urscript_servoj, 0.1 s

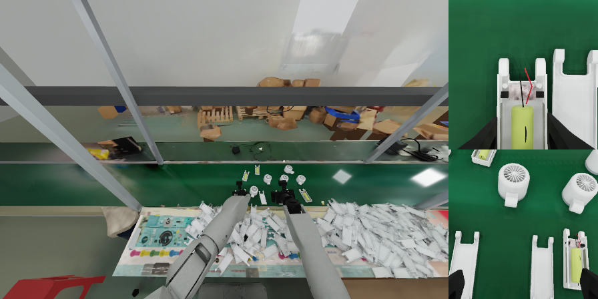R joints 7 -9 -1 94 0 -38 0, 585 -306 148, 76 -10 -64, 0 -99 16, 89. L joints 21 0 -40 -55 51 33 -42, 623 -45 25, 48 2 -88, 3 -100 -1, 37. Torso joints -148. Base. Camera 157 62 919, 74 0 -67, 0 -100 0
servoj([0.1160, -0.1600, -0.0132, 1.6475, -0.0024, -0.6678, -0.0034]) # right
rq_move(2) # right
servoj([0.3716, -0.0081, -0.7056, -0.9673, 0.8912, 0.5704, -0.7277]) # left
rq_move(149) # left
set_torso([-0.148])
set_base([0.000, 0.000, 0.0000])

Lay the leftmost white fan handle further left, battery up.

servoj([0.0958, -0.1571, 0.0061, 1.6329, -0.0024, -0.7287, 0.0009]) # right
rq_move(92) # right
rq_move(255) # left
set_base([0.000, 0.000, -0.0004])
